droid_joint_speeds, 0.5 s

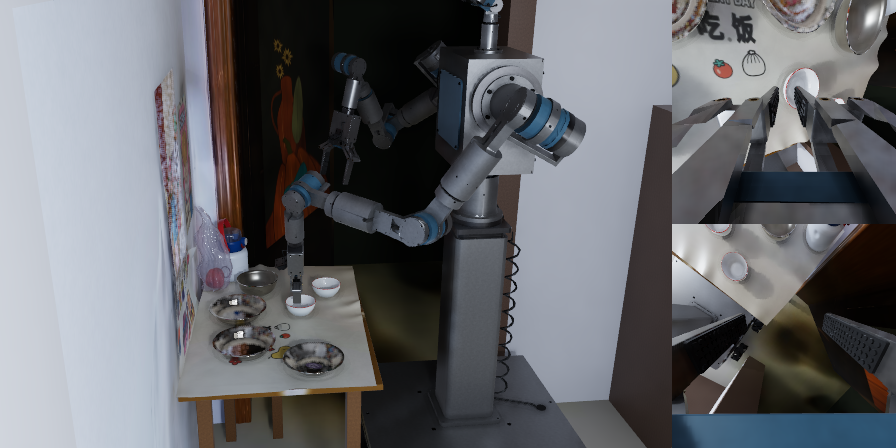R joints 135 -50 -94 -117 61 137 -6, 343 -398 289, 21 4 -98, 61 -79 10, 93. L joints -119 -106 128 -64 -28 80 -36, 483 -8 86, -3 -45 -89, -7 -89 45, 21. Camera 569 1776 941, -10 -93 -34, -99 11 0

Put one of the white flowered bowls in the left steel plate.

[0.00, 0.00, 0.00, 0.00, 0.00, 0.00, 0.00, 0.00, 0.01, -0.03, 0.01, 0.08, 0.01, -0.07, 0.02, 0.76]
